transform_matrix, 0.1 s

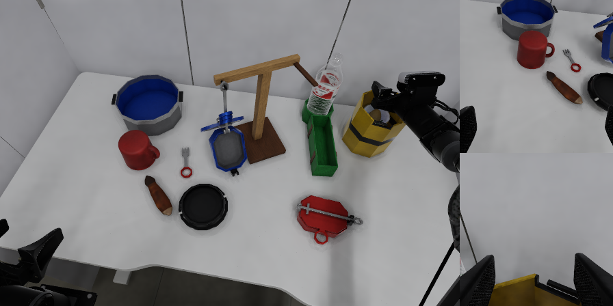R 616 -346 183, 93 26 -26, 27 -96 -1, 59. L 101 295 257, 84 -8 -54, -1 -99 14, 100. Camera 20 -46 716, 52 9 -85, 17 -98 0
right matrix: 0.251 0.271 0.929 0.616 0.063 -0.962 0.264 -0.346 0.966 -0.007 -0.259 0.183; gripper: 0.059
left matrix: 0.543 -0.010 0.839 0.101 0.110 -0.990 -0.083 0.295 0.832 0.138 -0.537 0.257; gripper: 0.100

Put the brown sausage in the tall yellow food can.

right matrix: 0.269 0.283 0.921 0.605 0.084 -0.959 0.270 -0.333 0.960 0.005 -0.281 0.191; gripper: 0.055
left matrix: 0.543 -0.011 0.840 0.101 0.110 -0.990 -0.084 0.294 0.832 0.138 -0.537 0.257
